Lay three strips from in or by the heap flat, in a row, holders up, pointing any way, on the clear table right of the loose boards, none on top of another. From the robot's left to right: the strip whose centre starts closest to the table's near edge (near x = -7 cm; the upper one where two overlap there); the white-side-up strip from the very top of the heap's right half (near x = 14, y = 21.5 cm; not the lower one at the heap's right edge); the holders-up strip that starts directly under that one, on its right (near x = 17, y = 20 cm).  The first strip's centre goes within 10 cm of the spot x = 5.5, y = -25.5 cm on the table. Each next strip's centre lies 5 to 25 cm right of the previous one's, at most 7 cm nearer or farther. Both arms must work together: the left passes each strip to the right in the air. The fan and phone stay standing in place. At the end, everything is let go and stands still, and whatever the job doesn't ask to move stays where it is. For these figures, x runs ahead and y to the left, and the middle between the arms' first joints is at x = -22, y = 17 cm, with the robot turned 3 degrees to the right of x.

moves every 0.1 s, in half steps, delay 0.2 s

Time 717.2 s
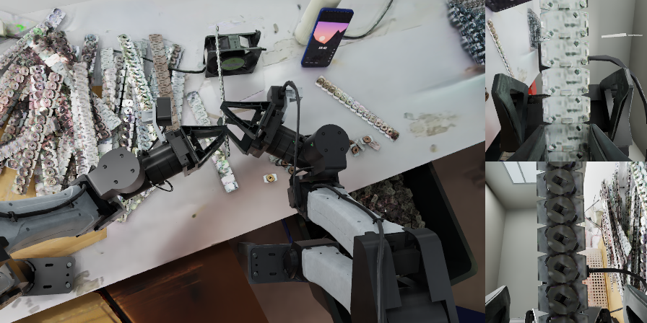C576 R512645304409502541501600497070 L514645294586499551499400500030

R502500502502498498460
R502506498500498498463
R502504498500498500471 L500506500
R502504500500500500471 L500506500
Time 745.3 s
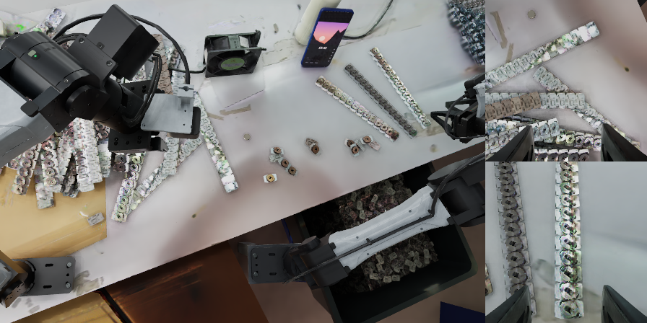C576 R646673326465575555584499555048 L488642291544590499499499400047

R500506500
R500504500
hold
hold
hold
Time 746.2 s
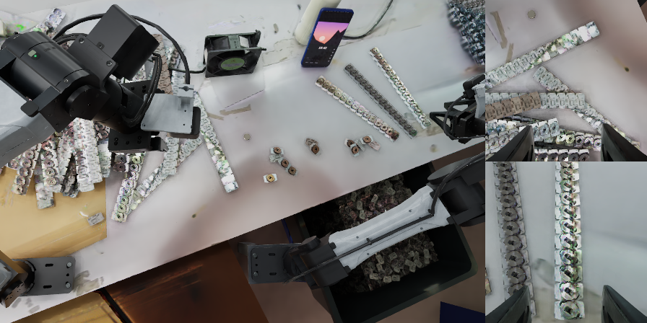C576 R646674326464575555584500555048 L488642291544590499499499400047

hold
hold
hold
hold
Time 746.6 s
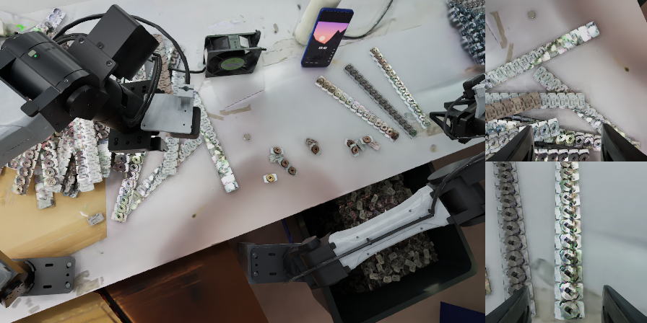C576 R646674326464575555584500555048 L488642291544590499499499400046

done
